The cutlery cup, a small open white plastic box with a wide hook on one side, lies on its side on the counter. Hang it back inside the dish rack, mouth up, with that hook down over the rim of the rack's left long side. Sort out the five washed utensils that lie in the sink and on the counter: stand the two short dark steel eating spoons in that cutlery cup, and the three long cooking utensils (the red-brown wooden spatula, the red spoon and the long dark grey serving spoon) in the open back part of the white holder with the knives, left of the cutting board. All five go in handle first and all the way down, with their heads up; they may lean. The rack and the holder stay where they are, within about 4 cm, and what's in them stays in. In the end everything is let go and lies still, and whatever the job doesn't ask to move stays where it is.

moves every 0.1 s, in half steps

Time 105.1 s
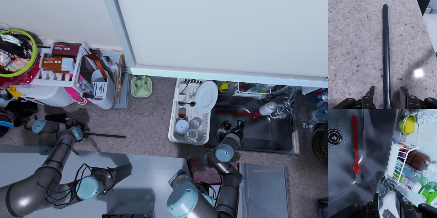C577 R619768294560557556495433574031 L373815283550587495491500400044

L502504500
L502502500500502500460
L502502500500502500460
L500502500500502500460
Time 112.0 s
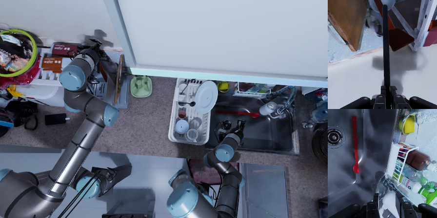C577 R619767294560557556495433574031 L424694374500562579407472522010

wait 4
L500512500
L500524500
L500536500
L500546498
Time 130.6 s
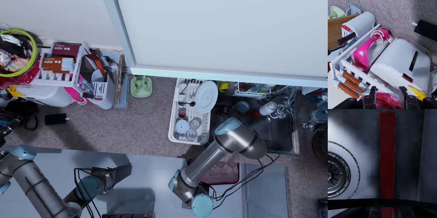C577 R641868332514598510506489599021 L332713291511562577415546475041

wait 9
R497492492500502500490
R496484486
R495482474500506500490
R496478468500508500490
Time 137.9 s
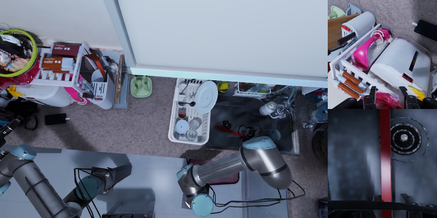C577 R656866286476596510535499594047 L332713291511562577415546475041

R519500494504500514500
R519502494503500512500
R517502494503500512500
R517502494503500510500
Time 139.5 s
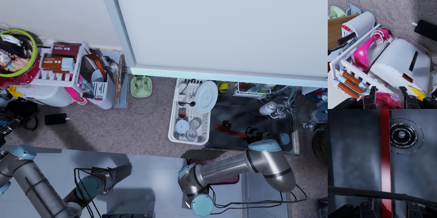C577 R662866284463592514535500594047 L332713291511562577415546475041

R508500497501500506500
R508500497
R508500499
R506500499
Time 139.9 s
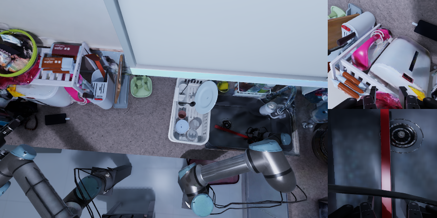C577 R663866284461591514535500594047 L332713291511562577415546475041

hold
hold
hold
hold
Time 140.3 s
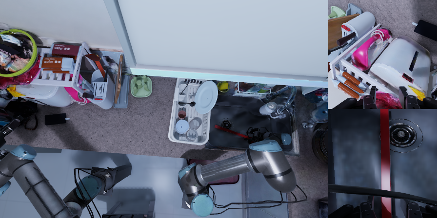C577 R663866284461591514535500594047 L332713291511562577415546475041

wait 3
R498504498
R496508496502498502500
R496510496
R496512498
R498510498
R498506500
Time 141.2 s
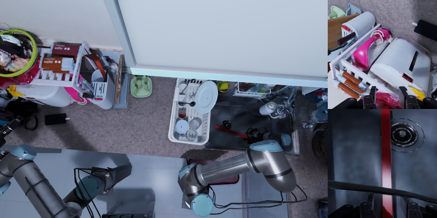C577 R663867283460590514534500594047 L332713291511562577415546475041

R500504500500500500460
R500502500500500498460
R502500500500500498460
hold
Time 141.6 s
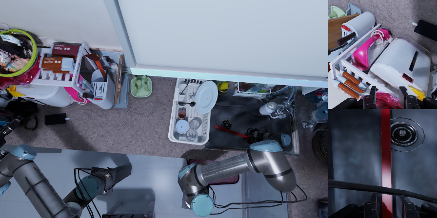C577 R663867283460591515534500594031 L332713291511562577415546475041

R498500500498500500463
R498500500498500500476
R498498500500500500483
R498498500500500500483
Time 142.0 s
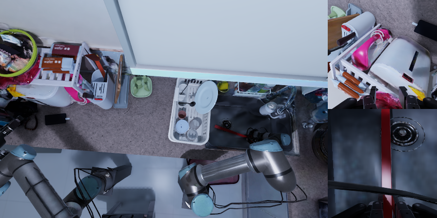C577 R663868283461591514534500594018 L332713291511562577415546475041

R498498500500500500483
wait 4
R498454498
R496410496
R489370493
R483344488
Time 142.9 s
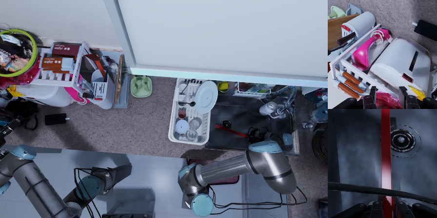C577 R662859283461591514534500594018 L332713291511562577415546475041

R476330483
R469324479
R461320474
R467362480
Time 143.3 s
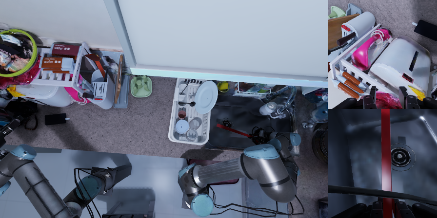C577 R659838281461591514534500594018 L332713291511562577415546475041

R463362476
R457360473
R448346468
R439332461
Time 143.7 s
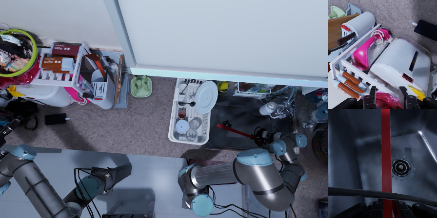C577 R654820278461591514534500594018 L332713291511562577415546475041

R450370467
R446366464
R457388461499486492490
R465402458498472484490
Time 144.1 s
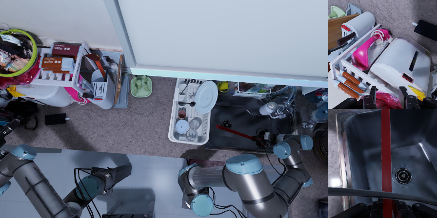C577 R648804274461591514533500595018 L332713291511562577415546475041

R469416453499458474490
R468426451499450470490
R462432452500446466490
R458434452500444466490
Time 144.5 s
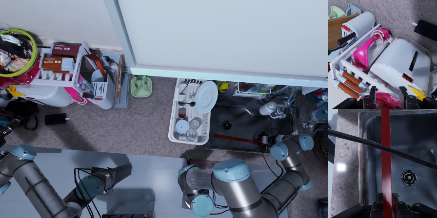C577 R644795269469595508517498599018 L332713291511562577415546475041

R447434456502442464490
R437432457502440464490
R423428462504440463490
R412426468506440465490
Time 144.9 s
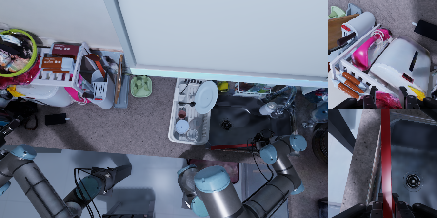C577 R636786263484599502489496599018 L332713291511562577415546475041

R396420474508440465490
R385418481510442467490
R368410489512442466490
R357406496512442466490
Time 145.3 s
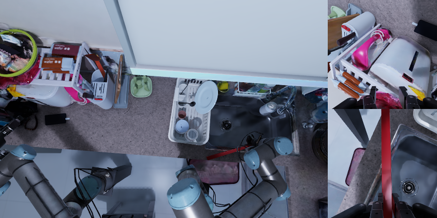C577 R623776261498600504464495593018 L332713291511562577415546475041

R346402505514444468490
R380424508511458477490
R377424512512460479490
R371422517514462480490
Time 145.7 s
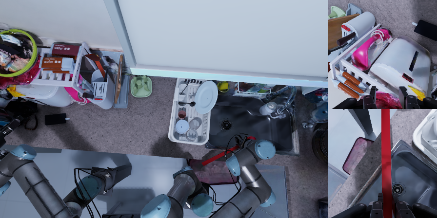C577 R607765262508599510446496584018 L332713291511562577415546475041

R356412524516460480490
R344404530518460480490
R378426524512470485490
R374424526514470484490
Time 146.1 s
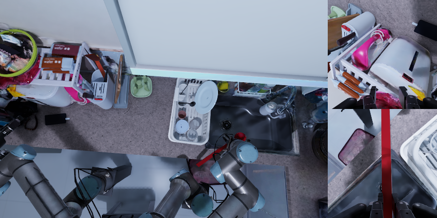C577 R591756265514598517434496575018 L332713291511562577415546475041

R371420531514470484490
R357410538516470484490
R346402544518468484490
R379422534515476488490
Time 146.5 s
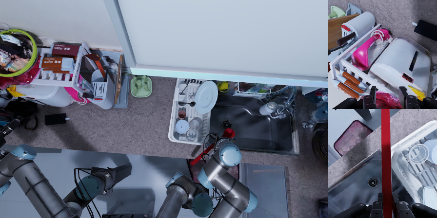C577 R573745269518595526424496565018 L332713291511562577415546475041

R377420536515476488490
R374416541517476490490
R360408546519474488490
R349400553521474488490
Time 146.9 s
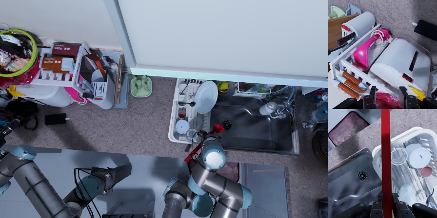C577 R560736273519592533418496557018 L332713291511562577415546475041

R382422542517480490490
R378420544517480492490
R372418547517480492490
R359408552519478492490
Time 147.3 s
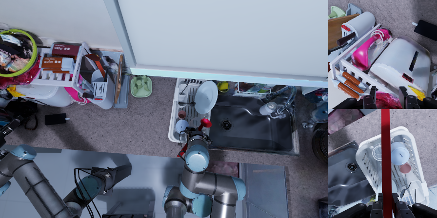C577 R542725279519588543413496548018 L332713291511562577415546475041

R388426543515482492490
R380422546517482492490
R375418548517480492490
R361410554519480492490
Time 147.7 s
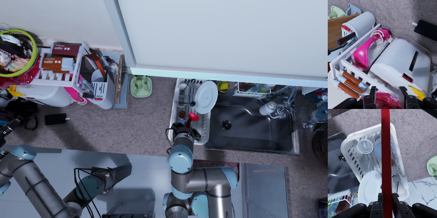C577 R530717284519585549409496542018 L332713291511562577415546475041

R348402560521478492490
R381422548517482494490
R377420548518482496490
R373418551520482496490
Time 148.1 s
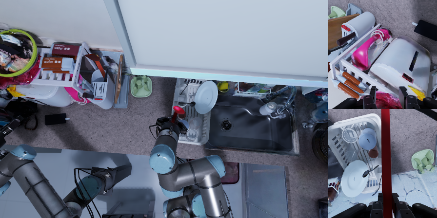C577 R512705291516580558406496533018 L332713291511562577415546475041

R359408556522480496490
R388426545518484496490
R381422548518482496490
R375418548520482496490
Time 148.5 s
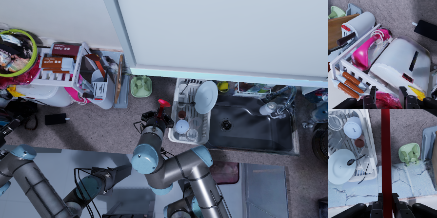C577 R497696297513574565403495525018 L332713291511562577415546475041

R359408554522478496490
R386426545518484496490
R378422546520482498490
R372418547522480498490
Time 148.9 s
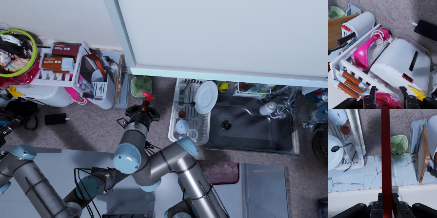C577 R482686303509569572402495517018 L332713291511562577415546475041

R359410550524476497490
R345400552528472499490
R378422540522478499490
R373420535526474501490
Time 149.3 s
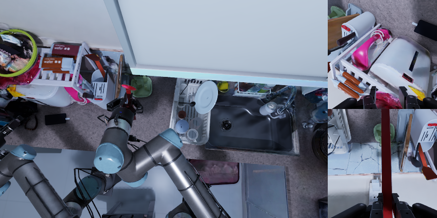C577 R465675308501561579400494506018 L332713291511562577415546475041

R367416531530470503490
R394434522524476501490
R423452515518482502490
R455472509510490501490
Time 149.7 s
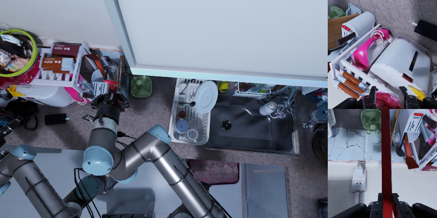C577 R453667311493553585400494496018 L332713291511562577415546475041

R476486505504496500490
R488494503
R494498503
hold
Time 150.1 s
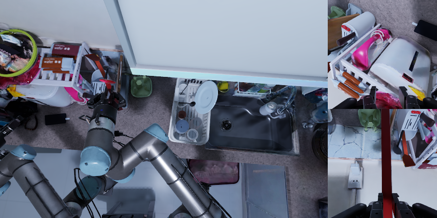C577 R451666312492551586400493494018 L332713291511562577415546475041

hold
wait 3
R487502514502496502490
R452508552504490502490
R399520604510480501490
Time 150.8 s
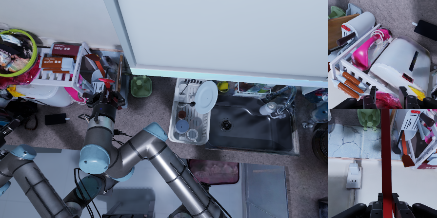C577 R448666314490551586400494493018 L332713291511562577415546475041

R347536660516470498490
R308558703522462498490
R342552667518468498490
R333570678522466496490
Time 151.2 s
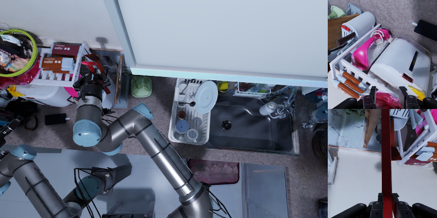C577 R431671332481546587402495481018 L332713291511562577415546475041

R341584673524466495490
R348590664524468495490
R376582635522474496490
R416560592516482496490
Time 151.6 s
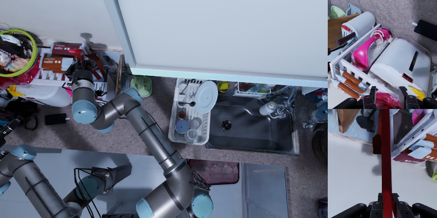C577 R411681353469538587406500467018 L332713291511562577415546475041

R450538556510488499490
R475520529506494499490
R488508515
R495502507
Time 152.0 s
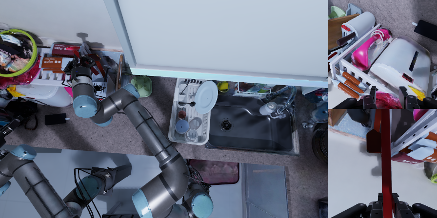C577 R407685358466535587407502463018 L332713291511562577415546475041

R498500504
hold
hold
hold
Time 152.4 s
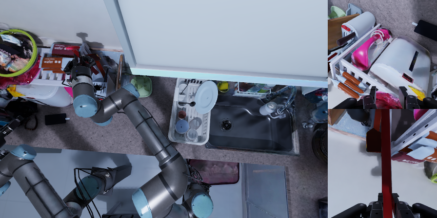C577 R406685359466535587407502463018 L332713291511562577415546475041

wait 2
R500512498
R500524498
R500536498
R500544498
R500546498
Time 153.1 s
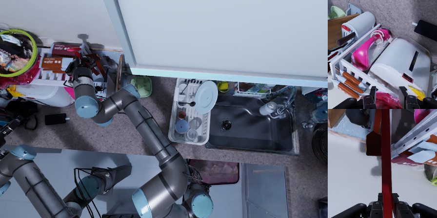C577 R406689359466535587407502463018 L332713291511562577415546475041

R500542498
R500542498
R500544498
R500548498
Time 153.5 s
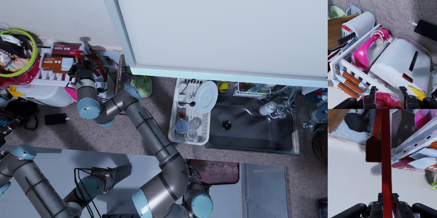C577 R406693359466534587407502463018 L332713291511562577415546475041

R500552500
R498554500
R498546500
R498546500
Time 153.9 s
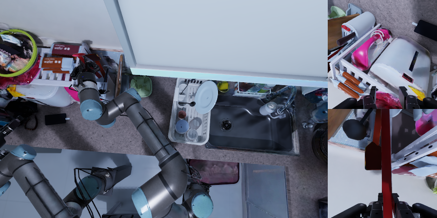C577 R406699359466534587407502463018 L332713291511562577415546475041

R500548500
R500550498
R500552498
R500554498
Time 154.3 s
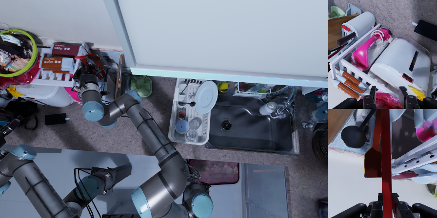C577 R406704359466534587407502463018 L332713291511562577415546475041

R500546500
R500546500
R502546500
R502550500
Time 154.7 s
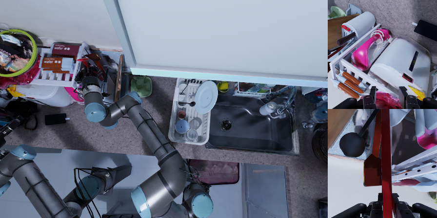C577 R406709359466534587407502463018 L332713291511562577415546475041

R504552500
R504554502
R506554501
R506554501
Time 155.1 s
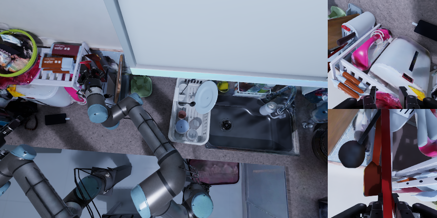C577 R407715359466534587407502463018 L332713291511562577415546475041

R506548501
R504548502
R502548502
R500550504
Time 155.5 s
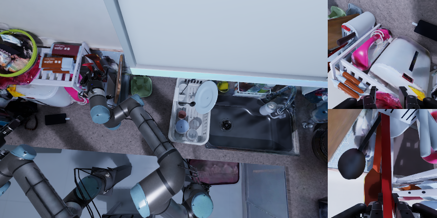C577 R408721359466534587407502463018 L332713291511562577415546475041

R500552504
R501552506
R501554506
R500550504
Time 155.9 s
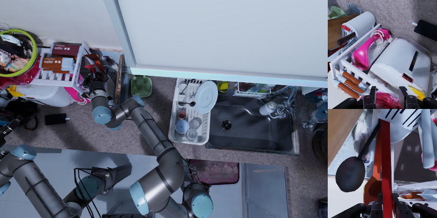C577 R408726360466534587407502463018 L332713291511562577415546475041

R500550504
R500550504
R501552506
R501552506
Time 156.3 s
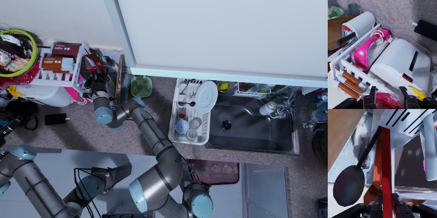C577 R408732360466534587407502463018 L332713291511562577415546475041

R501552506
R501554506
R500550504
R500550504
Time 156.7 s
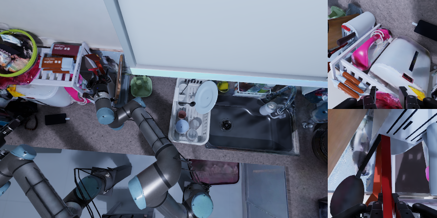C577 R408737361466534587407502463018 L332713291511562577415546475041

R500550504
R501552506
R501552506
R501552506
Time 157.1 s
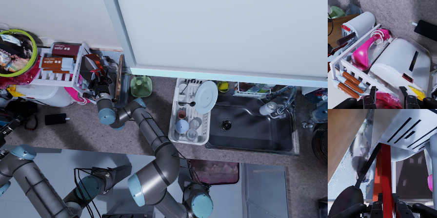C577 R408743362466534587407502463018 L332713291511562577415546475041

R501552506
R500550504
R500538502
R500526502
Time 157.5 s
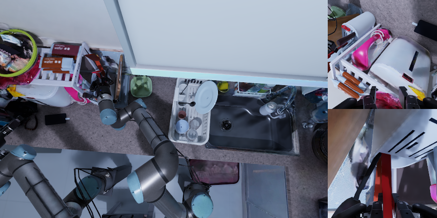C577 R408749362466534587407502463018 L332713291511562577415546475041

R500516500498500500530
R502510500498500500530
R502508500498500500530
R502506500500500500530
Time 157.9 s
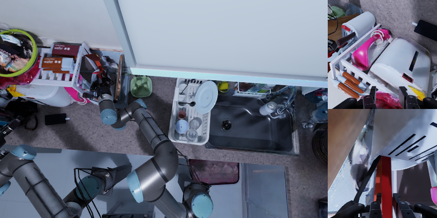C577 R408750362466535587407501463029 L332713291511562577415546475041

R500504500500500500525
R500504500500500500511
hold
hold
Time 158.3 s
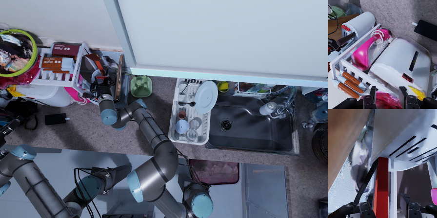C577 R408751362466535587407501463047 L332713291511562577415546475041

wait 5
R499498490
R500496482
R501496476
R501492472
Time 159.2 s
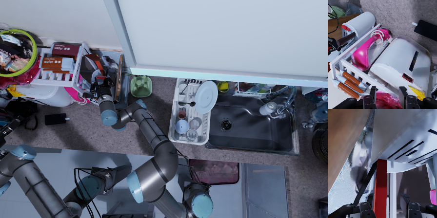C577 R408751361466535587407501463047 L332713291511562577415546475041

R501490472
R501490472
R499492474
R499492476
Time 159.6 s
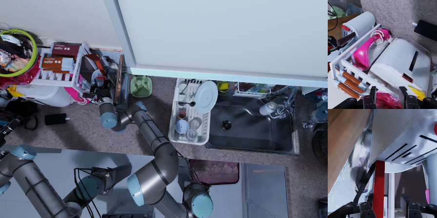C577 R408751358466535587407501463047 L332713291511562577415546475041

R500492480
R500492482
R500492482
R500494484
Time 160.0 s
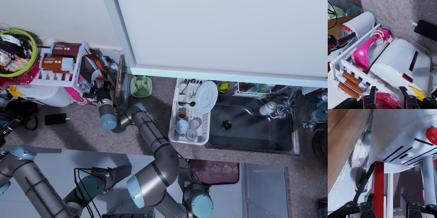C577 R408750356466535587407501463047 L332713291511562577415546475041

R500494486
R500494486
R501494488
R501494488
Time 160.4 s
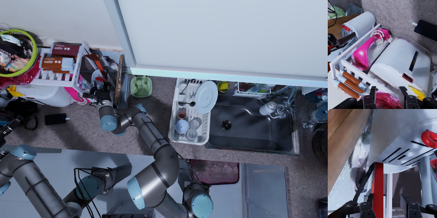C577 R408750354466535587407501463047 L332713291511562577415546475041

R501494490
R499494490
R499494490
R499494490
